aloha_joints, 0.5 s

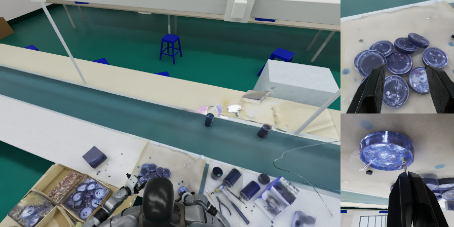R joints 4 -44 13 -58 -102 -73 41, 152 -91 40, 46 33 -82, -58 82 0, 0. L joints 45 75 25 -50 -61 14 -9, 204 134 135, 67 -57 -48, -65 -76 1, 43. Camera -103 -54 1101, 65 2 -76, 1 -100 -3
[0.778, 1.301, 0.439, -0.879, -1.063, 0.251, -0.162, 0.52, 0.073, -0.762, 0.226, -1.013, -1.788, -1.270, 0.711, 0.00]

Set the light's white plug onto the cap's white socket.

[0.778, 1.301, 0.439, -0.879, -1.063, 0.251, -0.162, 0.53, 0.063, -0.830, 0.316, -0.992, -1.841, -1.162, 0.695, 0.00]
